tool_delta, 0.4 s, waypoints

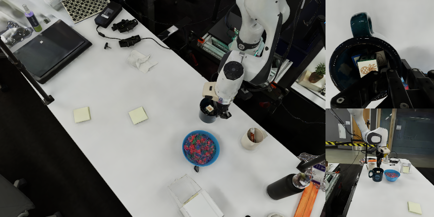R 252 1046 515, 2 100 1, 51 0 -86, 15. Camera 1188, 0 89 46, 100 0 0

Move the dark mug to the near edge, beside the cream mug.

R537547502500498516485
